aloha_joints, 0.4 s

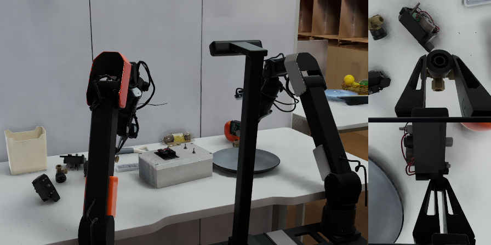R joints -3 127 -112 54 13 -34, 462 -316 75, 36 20 -91, 54 -84 3, 6. L joints -29 111 -95 57 22 -13, 353 212 104, 37 21 -90, -16 -95 -28, 30. Camera -902 494 528, 89 -36 -26, -38 -93 0
[-0.506, 1.944, -1.655, 0.992, 0.383, -0.219, 0.31, -0.049, 2.218, -1.952, 0.936, 0.220, -0.593, 0.07]

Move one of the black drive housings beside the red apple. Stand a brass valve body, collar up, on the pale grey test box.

[-0.582, 1.929, -1.655, 0.951, 0.488, -0.371, 0.18, -0.175, 2.221, -1.964, 0.988, 0.240, -0.689, 0.00]
